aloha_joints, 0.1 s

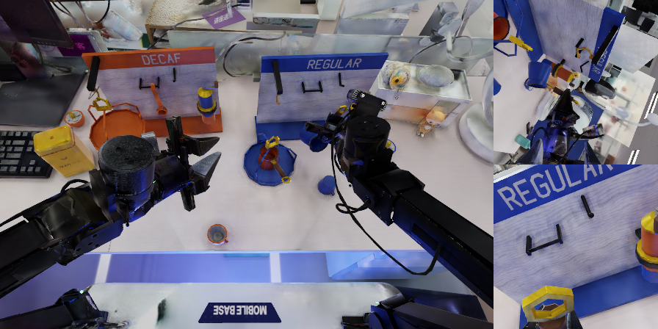R joints 20 75 46 8 17 26, 405 -207 205, 93 2 -37, -10 -95 -30, 13. L joints -47 62 53 -10 -8 -113, 272 43 280, 71 -60 -36, 51 8 86, 28. Camera 0 -5 716, 48 -2 -88, 1 -100 2
[-0.819, 1.083, 0.920, -0.169, -0.132, -1.971, 0.32, 0.354, 1.318, 0.803, 0.148, 0.305, 0.456, 0.15]

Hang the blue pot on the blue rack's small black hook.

[-0.819, 1.084, 0.905, -0.166, -0.144, -1.960, 0.33, 0.281, 1.537, 0.931, 0.214, 0.371, 0.246, 0.00]
